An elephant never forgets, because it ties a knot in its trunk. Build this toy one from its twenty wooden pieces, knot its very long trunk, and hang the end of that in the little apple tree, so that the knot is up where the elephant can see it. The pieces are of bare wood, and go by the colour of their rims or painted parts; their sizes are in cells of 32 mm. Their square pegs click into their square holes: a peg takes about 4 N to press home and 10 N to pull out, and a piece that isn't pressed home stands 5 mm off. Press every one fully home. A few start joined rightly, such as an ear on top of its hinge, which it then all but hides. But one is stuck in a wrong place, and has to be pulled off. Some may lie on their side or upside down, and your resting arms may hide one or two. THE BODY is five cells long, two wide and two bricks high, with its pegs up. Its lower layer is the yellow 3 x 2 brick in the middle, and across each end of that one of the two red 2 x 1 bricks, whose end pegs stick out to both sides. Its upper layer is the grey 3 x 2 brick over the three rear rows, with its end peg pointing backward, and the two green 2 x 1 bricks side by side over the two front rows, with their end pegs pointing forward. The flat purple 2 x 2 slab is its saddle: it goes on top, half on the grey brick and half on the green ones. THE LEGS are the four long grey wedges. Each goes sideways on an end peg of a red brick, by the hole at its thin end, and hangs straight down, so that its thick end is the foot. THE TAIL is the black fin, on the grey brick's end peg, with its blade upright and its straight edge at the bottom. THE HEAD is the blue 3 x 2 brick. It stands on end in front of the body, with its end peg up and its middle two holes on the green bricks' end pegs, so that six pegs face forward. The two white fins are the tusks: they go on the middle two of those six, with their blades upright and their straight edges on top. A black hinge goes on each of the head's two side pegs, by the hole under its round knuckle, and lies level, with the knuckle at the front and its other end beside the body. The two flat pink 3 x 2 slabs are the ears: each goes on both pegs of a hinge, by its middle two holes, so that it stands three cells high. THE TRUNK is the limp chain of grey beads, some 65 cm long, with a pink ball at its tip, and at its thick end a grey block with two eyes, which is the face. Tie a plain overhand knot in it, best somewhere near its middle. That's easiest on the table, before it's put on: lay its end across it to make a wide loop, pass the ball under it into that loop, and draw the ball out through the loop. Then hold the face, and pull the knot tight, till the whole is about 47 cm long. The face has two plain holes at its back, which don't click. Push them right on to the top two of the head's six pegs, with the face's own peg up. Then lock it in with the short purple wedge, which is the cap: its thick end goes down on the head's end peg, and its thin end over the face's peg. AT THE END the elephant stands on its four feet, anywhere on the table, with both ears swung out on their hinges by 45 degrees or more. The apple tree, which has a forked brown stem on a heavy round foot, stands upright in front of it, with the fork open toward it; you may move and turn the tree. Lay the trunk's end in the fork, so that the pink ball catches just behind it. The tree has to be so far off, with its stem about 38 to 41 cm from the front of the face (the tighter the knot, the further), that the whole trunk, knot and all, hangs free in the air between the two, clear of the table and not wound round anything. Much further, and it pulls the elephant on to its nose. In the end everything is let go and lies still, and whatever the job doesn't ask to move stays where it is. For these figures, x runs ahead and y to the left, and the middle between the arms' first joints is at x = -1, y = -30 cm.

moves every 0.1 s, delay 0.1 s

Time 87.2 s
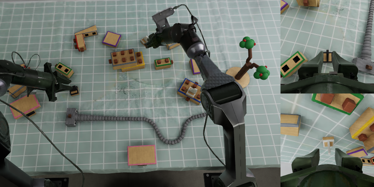C567 R507700395461580547419495441032 L431700343562577518528500404019

R491483508508495499500
R493482507507497500500
R494482506506499500500
R494481506505499501500
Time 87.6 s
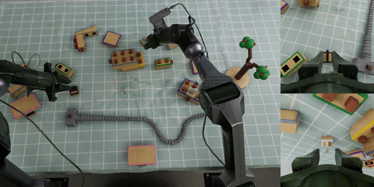C567 R506700396461579547422499438032 L431700343562577518528500404019

R495481506505500501500
R495481506505500502500
R495482505504500502500
R495482505504500502500
